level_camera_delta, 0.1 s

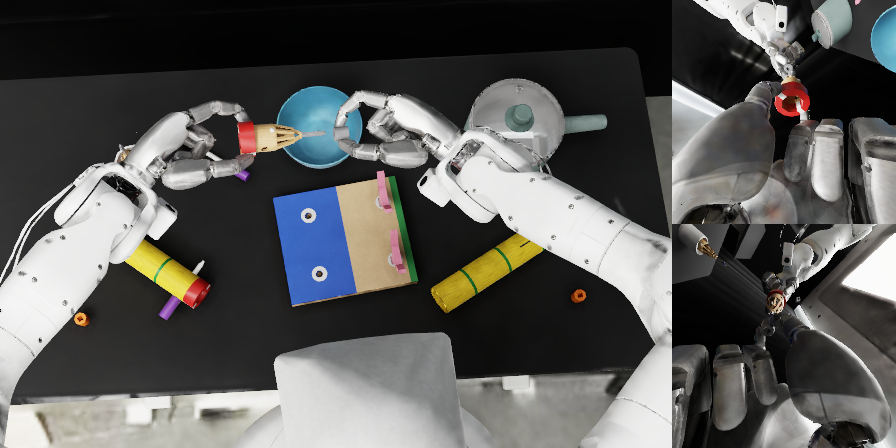R 6 999 404, -97 21 -16, 14 -11 -98, 15, tips -51 -80 195, -49 -104 195, -30 -76 98, -10 -80 92, 9 -86 81. L -130 985 386, 95 31 7, -13 17 98, 45, tips -49 70 195, -50 126 196, -25 80 96, -5 82 91, 13 87 82. Camera 1283, 0 96 26, 100 0 0

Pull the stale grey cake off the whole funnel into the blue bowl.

R492525506501500491493t500500500 L500500500500500500492t500500500m500500500
